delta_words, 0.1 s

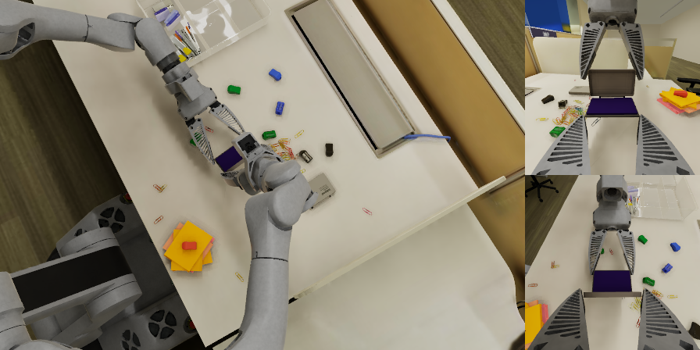R -41 1206 332, -28 88 37, 80 0 60, 107. L -83 1270 386, 56 38 -74, -80 -1 -60, 94. Camera 1330, 0 97 24, 100 0 0

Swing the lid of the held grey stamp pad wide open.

R right 5 down 2 near 7 close 6 L tipaway 0 close 10
